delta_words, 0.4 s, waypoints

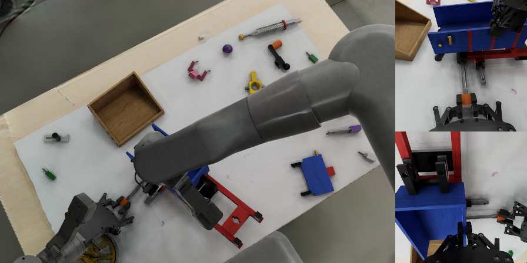R -78 945 199, -9 99 8, -63 1 -77, 5. L -172 1017 157, 59 49 64, 77 -12 -62, 14. Camera 1038, 0 95 31, 100 0 0

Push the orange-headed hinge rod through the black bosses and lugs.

R right 0 close 5 L right 9 away 10 tipaway 0 close 14
